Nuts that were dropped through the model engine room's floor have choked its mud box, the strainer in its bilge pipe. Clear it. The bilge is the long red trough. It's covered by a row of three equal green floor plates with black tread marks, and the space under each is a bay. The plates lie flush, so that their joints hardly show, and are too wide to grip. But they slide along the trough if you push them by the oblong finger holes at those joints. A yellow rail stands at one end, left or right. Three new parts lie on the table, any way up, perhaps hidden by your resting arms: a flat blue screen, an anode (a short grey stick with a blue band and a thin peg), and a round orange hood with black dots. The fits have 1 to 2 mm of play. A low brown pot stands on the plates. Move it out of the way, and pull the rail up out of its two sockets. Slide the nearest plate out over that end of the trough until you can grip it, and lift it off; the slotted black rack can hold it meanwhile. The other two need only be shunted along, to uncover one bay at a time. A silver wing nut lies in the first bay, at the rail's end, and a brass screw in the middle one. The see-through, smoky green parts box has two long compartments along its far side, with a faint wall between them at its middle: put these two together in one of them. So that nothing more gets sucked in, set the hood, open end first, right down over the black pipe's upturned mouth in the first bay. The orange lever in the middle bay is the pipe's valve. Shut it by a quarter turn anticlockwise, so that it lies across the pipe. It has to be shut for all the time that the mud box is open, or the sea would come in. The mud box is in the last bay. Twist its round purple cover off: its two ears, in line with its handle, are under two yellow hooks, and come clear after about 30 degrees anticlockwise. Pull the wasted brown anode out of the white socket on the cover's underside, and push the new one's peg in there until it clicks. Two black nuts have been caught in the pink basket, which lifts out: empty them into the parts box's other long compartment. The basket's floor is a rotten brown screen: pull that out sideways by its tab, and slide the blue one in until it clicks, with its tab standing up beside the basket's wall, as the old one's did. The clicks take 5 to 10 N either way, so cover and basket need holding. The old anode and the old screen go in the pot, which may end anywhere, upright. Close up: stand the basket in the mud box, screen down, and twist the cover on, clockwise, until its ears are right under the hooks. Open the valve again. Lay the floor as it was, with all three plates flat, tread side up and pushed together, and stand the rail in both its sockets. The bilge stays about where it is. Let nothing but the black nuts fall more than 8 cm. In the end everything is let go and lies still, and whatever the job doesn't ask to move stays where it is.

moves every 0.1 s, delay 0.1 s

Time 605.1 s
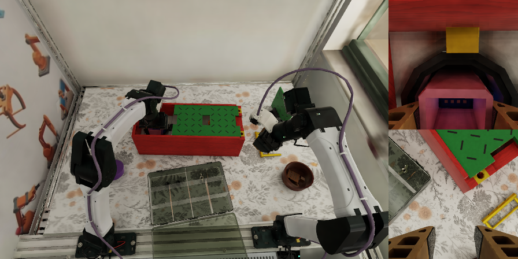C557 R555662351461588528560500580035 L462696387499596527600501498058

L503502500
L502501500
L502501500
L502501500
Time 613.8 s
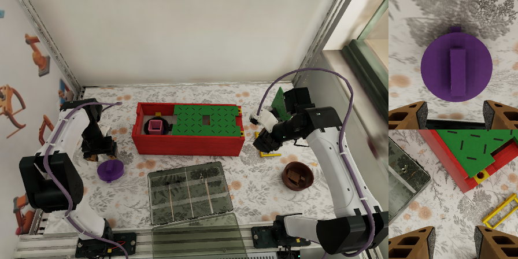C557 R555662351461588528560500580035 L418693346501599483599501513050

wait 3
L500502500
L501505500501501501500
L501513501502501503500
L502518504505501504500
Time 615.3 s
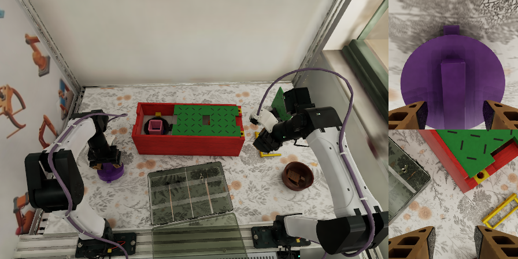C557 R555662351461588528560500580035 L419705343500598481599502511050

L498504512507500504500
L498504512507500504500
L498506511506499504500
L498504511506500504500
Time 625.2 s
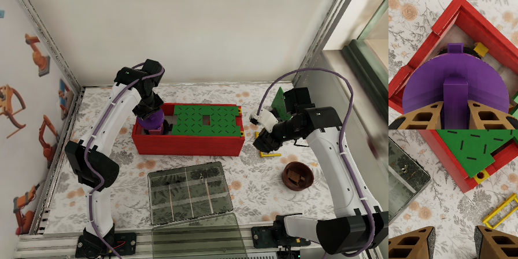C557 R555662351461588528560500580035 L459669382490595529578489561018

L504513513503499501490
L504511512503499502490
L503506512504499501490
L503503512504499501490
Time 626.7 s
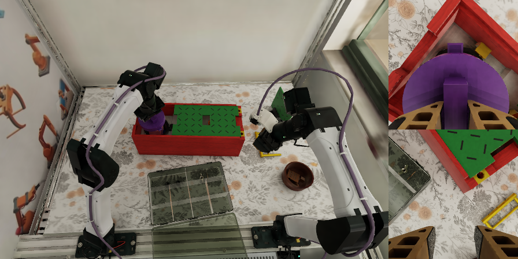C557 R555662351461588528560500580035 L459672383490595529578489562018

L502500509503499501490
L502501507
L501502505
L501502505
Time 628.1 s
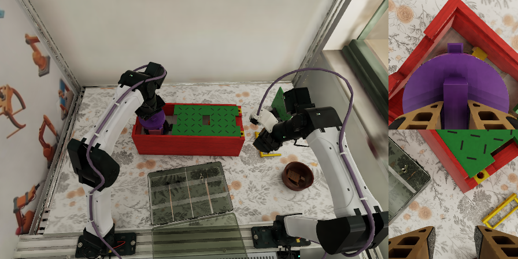C557 R555662351461588528560500580035 L460673385489594531578489562018

hold
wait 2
L501501501
L501503501500500500490
L501509502498500501490
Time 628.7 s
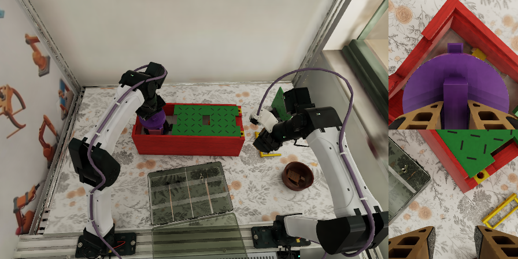C557 R555662351461588528560500580035 L460673386489594531578488562018

L502515502496500502490
L502519501495500502490
L501518500495500502490
L501514499495500502490
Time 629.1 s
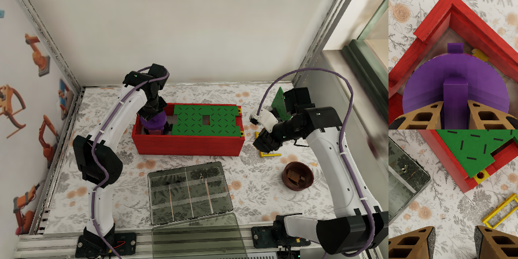C557 R555662351461588528560500580035 L460677387488595529578491562018

L500512498496500501490
L500512498496500501490
L499511497496500502490
L499511497496500502490
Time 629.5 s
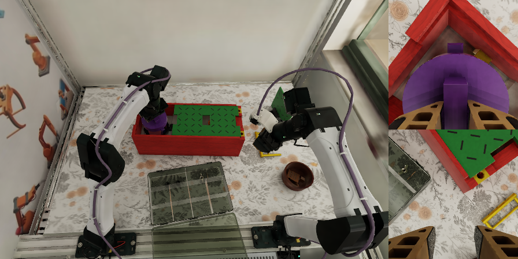C557 R555662351461588528560500580035 L461679388487595527578493562018

L499511497496500502490
L499509496496500501490
L499505496497500501490
L499504496
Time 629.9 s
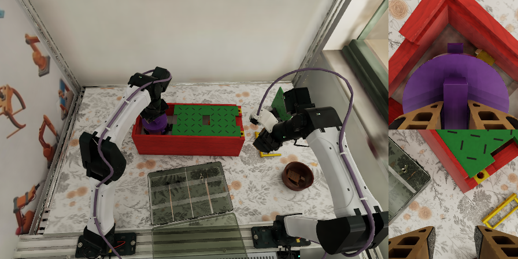C557 R555662351461588528560500580035 L461682388486596525578495563018

L499504496
L499503496
L499503496
L499503496
L499503496
L499503496
L499503496
L499503496
L499502496
L499501496
L499502496
L499501496
L499501496
L499501496
L499501496
L499501497
L499501497
L499501497
L499501497
L499501496
L499501497
L499501497
L499501497
L499501497
L499501497
L499501497
L499501497
L499501497
L499501497
L499501497
L499501497
L499501497
L499501497
L499501498
L499501498
L499501498
L499501498
L499501498
L499501498
L499501496
L498501495
L498501495
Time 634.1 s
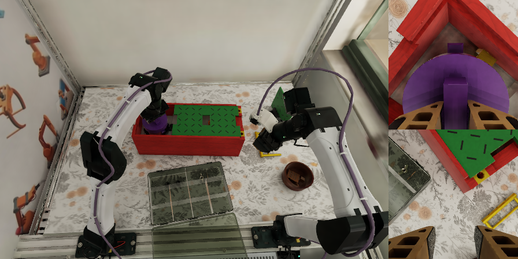C557 R555662351461588528560500580035 L461683388486596524578496563018

L499500495
L499497497
L499497497
L499496497
L499496497
L499496498
L500496498
L500496498
L500496498
L499496498
L499496498
L499496498
L499496498
L500496498
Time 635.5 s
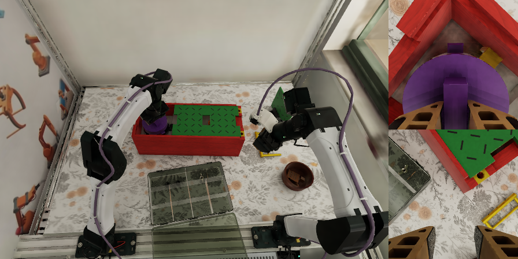C557 R555662351461588528560500580035 L461684387485596522578498563018

L500495499
L500493500
L500493499
L500493500
L500493500
L500493500
L500490499503500499490
L500488499504500499490
L500488499504500499490
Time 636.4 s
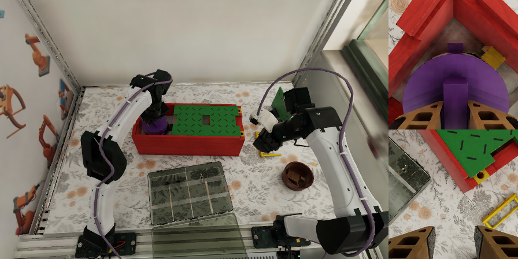C557 R555662351461588528560500580035 L461685386485596521578498563018

L500488500504500499490
L500491500503500499490
L499495501501500500490
L499495501
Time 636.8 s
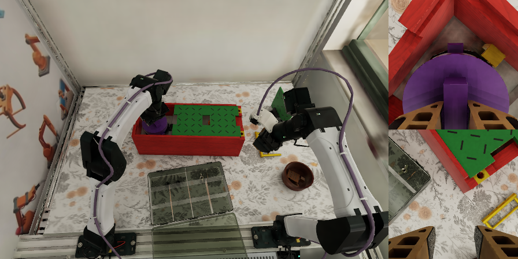C557 R555662351461588528560500580035 L461684386485596522578498563018

L499495501
L500495502
L500495502
L500495502
L500495502
L500495502
L500495502
L500495502
L500495502
L500495502
L500495502
L499496501
L499496501
L499497501
L499497501
L499497501
L499497501
L499497501
L499497501
L499497501
L500497501
L500497501
L500497501
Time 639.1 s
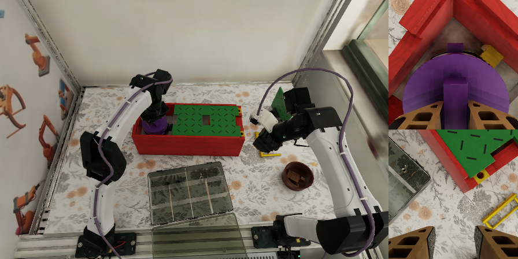C557 R555662351461588528560500580035 L461684386485596523578497563018

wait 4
L499502500
L499506500
L499509500499500501490
L499510499
L498510499
L499510499
L499510499
L499509499
L499510499
L499509499
L499509499
L499510499
L499510499
L499510499
L499510499
L499510499
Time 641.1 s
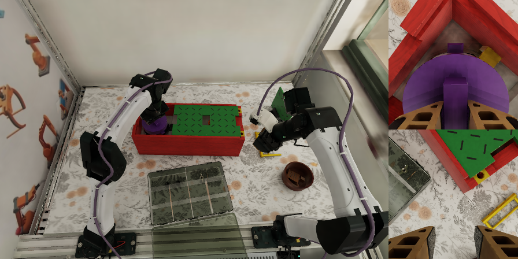C557 R555662351461588528560500580035 L461683386485596523578497563018

L499507499
L500504500
L500502501
hold
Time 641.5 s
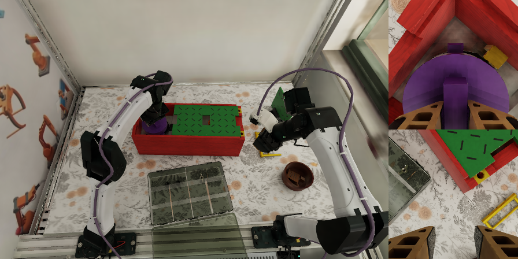C557 R555662351461588528560500580035 L460685386484596522578499563018

hold
hold
hold
L500501500
L501501501
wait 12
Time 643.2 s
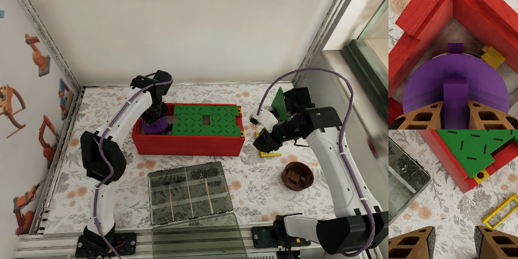C557 R555662351461588528560500580035 L461685386484596523578498563018

L500503500
L500503500
L500503500
L500503500
L500503500
L500503500
L500503500
L500503500
L500503500
L500504500
L500504500498500501490
L501506499
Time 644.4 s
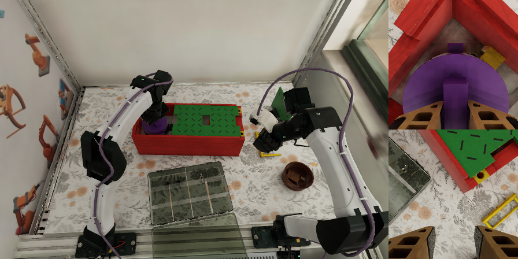C557 R555662351461588528560500580035 L461685387484596522578498563018

L501508499
L500507498
L501510498
L501513497
L501513497
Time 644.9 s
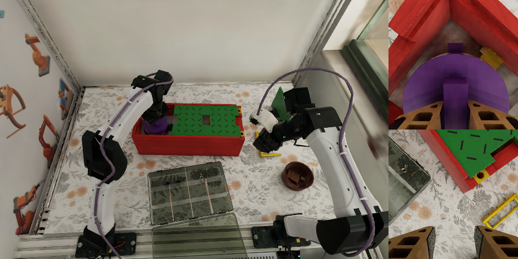C557 R555662351461588528560500580035 L461686387484596523578498563018

L501514496
L502515495497499501490
L502515494497499501490
L502515494497499501490
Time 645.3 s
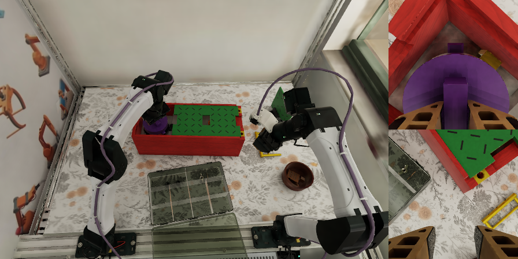C557 R555662351461588528560500580035 L461686388484596524578498563018

L502515494496500501490
L501515494496500500490
L501515494496500500490
L501515494496500500490
L501515494496500500490
L502515494496500500490
L502515494496500500490
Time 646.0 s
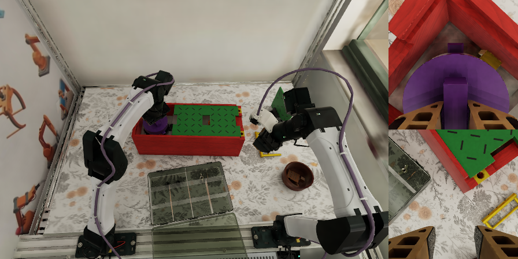C557 R555662351461588528560500580035 L461686388483596524578498563018

L501514494496500500490
L501514494496500500490
L501514494496500500490
L501514494496500500490
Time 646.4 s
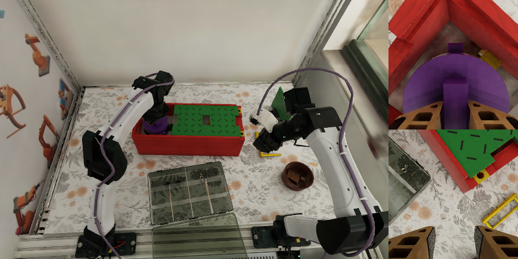C557 R555662351461588528560500580035 L461686388483595524578498563018

L501514494496500500490
L502514495496500500490
L501514494495500500490
L501514494495500500490
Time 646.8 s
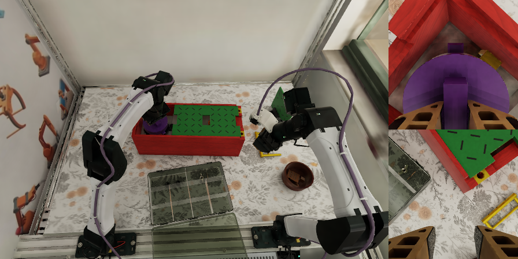C557 R555662351461588528560500580035 L461686388483595525578498563018

L501509494496500500490
L500505495496500500490
L499500494497500499490
L498495495
L499496496
L500496495
L501496496
L501496496
L501496496
L501496496
L501496496
L501496496
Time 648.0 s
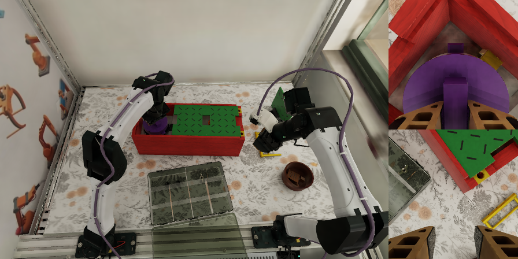C557 R555662351461588528560500580035 L461686387483596524578498563018

L501497497
L501498498
hold
hold
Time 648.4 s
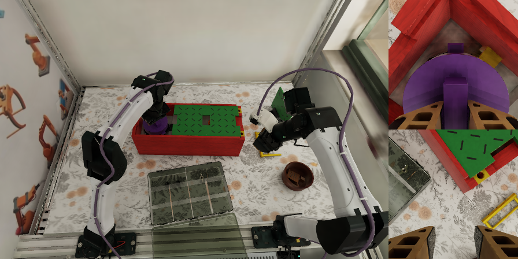C557 R555662351461588528560500580035 L461685387484596523578498563018

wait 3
L498500500
L496500500500499501490
L497500500
L497500500
L497500500
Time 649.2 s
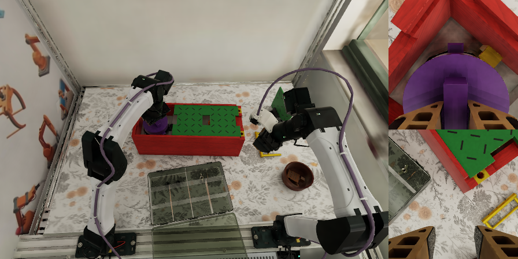C557 R555662351461588528560500580035 L461685386484596522578498563018

L497500500
L497500501
L497500501
L497500501
L497500501
L497500501
L497500501
L498499500
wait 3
L499501500
L499502501499500501490
L499506501
L500508501
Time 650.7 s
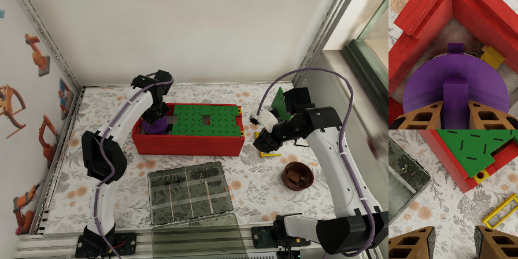C557 R555662351461588528560500580035 L461685387484596522578499563018

L500507500
L500509500
L501512500499500501490
L501512500
L502511500
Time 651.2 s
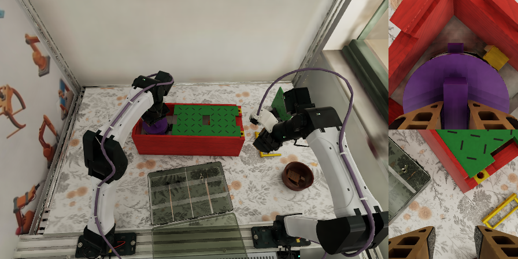C557 R555662351461588528560500580035 L461686386483596521578500563018

L502512500
L502511500
L502510501
L502508501
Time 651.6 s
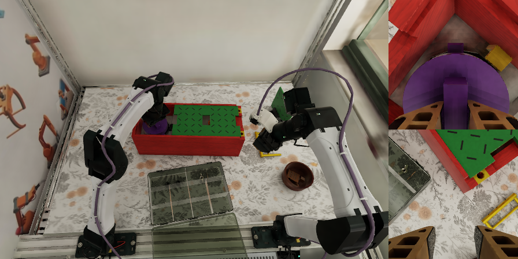C557 R555662351461588528560500580035 L461687386483597520578501563018

L502508501
L502508501
L502508501
L502508501
L502506501
L502505501
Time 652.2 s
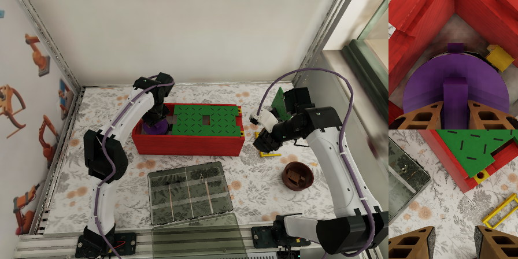C557 R555662351461588528560500580035 L461688386483596520578501563018

L502505501
L501505501
L501505501
L501505501
L501505501
L501505501
L501505501
L501505501
L501505501
L501505501500499500514
L500505501
L500505501
L500502500500500500490
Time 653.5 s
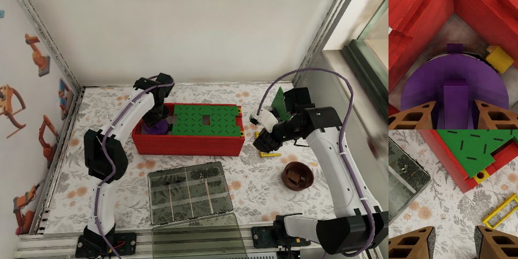C557 R555662351461588528560500580035 L461689386483596520577501564030

L500502500500500500490
L501502499499500500494
L501502499
L501502499
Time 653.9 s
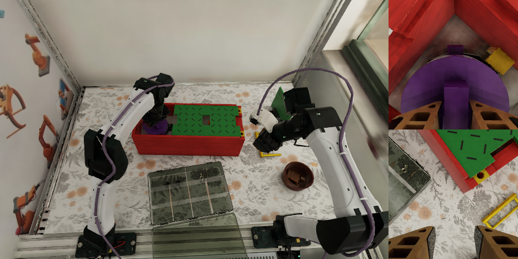C557 R555662351461588528560500580035 L461689386482596520577501563021

L501502499
L501502499
L501502499
L501502499
L501502499
L501502499
L501502499
L502502499
L501502499
L501501499499503500500
L501501499499505500500
L501501499499511500500
L501501499499517500500
L502501499499523500500
L503501499499527499500
L503501499499530499500
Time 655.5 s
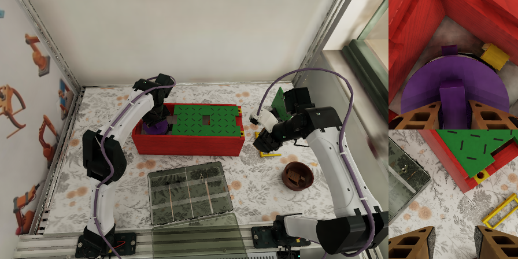C557 R555662351461588528560500580035 L461689387484596523585502553021

L502499498499531498500
L502499497498532498500
L502499497498532499500
L502499497498532499500
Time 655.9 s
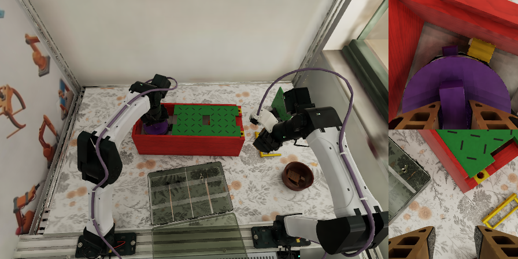C557 R555662351461588528560500580035 L462689387491596526595501530021

L501499496498533499500
L501499496499533499500
L501499496499534499500
L501499496499532499500
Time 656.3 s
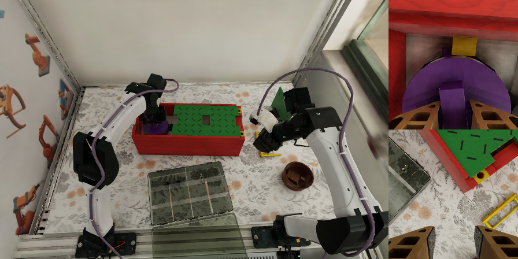C557 R555662351461588528560500580035 L462689388499596527600501499021

L500499495499530499500
L500499495499525499500
L500499495499520500500
L499499495499516500500
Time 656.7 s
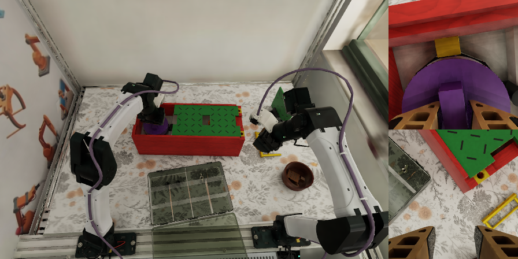C557 R555662351461588528560500580035 L463689388505596526598500482022

L498499495499513501500
L498499495500512501500
L497499495500511501500
L497499495500511501500
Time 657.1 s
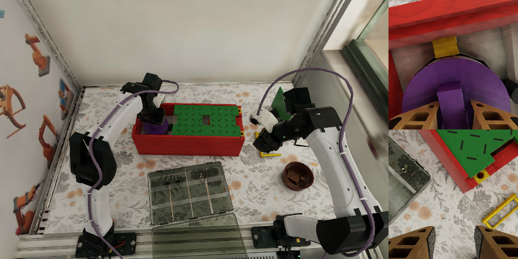C557 R555662351461588528560500580035 L463689388506596526598499479023

L497499495500511501500
L497499495499511501500
L498499495499511501500
L497499495500511501500
L497499495500511501500
L497499495500511501500
L497499495499511501500
L497499495499511501500
L497499495499510502500
L497499496500510502500
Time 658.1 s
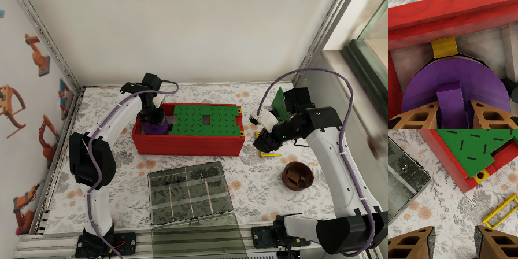C557 R555662351461588528560500580035 L463689388507596526598499478023

L497499495499509502500
L497499495499509502500
L497499495499509502517
L497499495499509502517
L497499496499507501510
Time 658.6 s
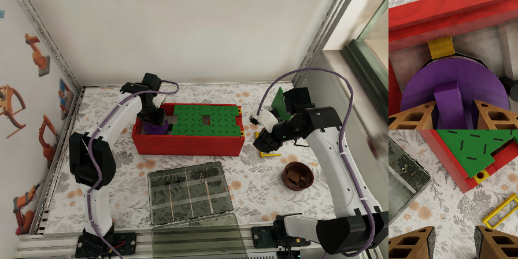C557 R555662351461588528560500580035 L464689387508596526596499472039

L497499496
L497499497
L498499497
L498499497
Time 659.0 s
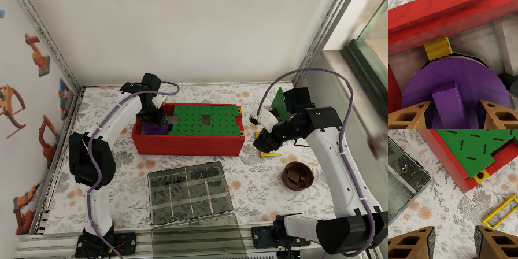C557 R555662351461588528560500580035 L463689387509596525595500467039

L498499497
L498499497
L498498497
L498498497
L498499498
L498498498
L498499498
L498499498
L498498498
L498498498
L498495497
L498491497
L498481498
L498471498
L500458499
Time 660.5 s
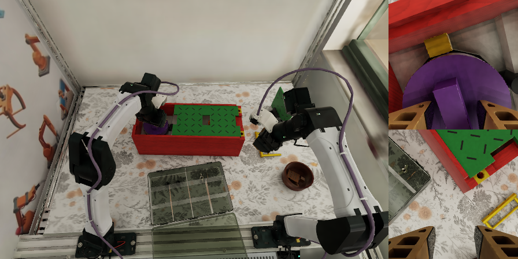C557 R555662351461588528560500580035 L463688386508597524595500468039

L503451502502498499500
L510457499503497501531
L516465495503496503531
L527477493506493505515
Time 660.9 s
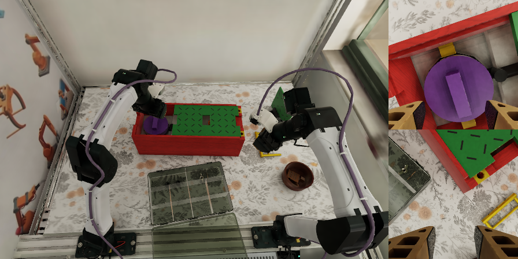C557 R555662351461588528560500580035 L463674388509596528595501468062

L540482493509492506500
L536487496510491505500
L537487501514489504500
L536487505518486503500
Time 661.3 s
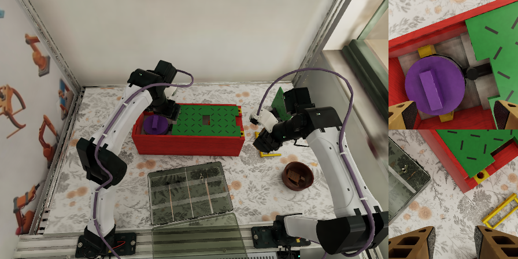C557 R555662351461588528560500580035 L474671384502595532594509468070

L536486509520486502500
L543488510522486499500
L545491511524486498500
L536492513521487497500
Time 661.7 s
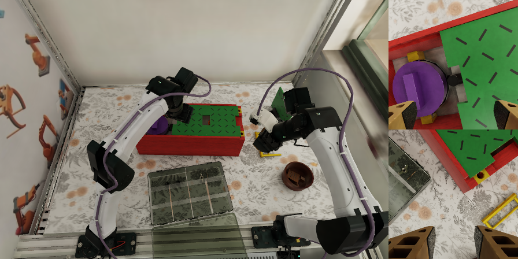C557 R555662351461588528560500580035 L485669383495590544595518476070

L534495513520487495500
L531496513520488494500
L530497512519489494500
L528495510518490493500
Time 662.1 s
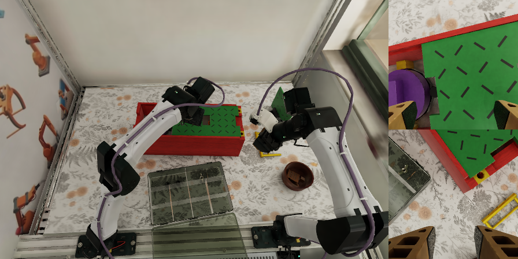C557 R555662351461588528560500580035 L495672383490582556596522485070

L525493511516491492500
L520495511514492493500
L518495510513493493500
L518496508512494493500
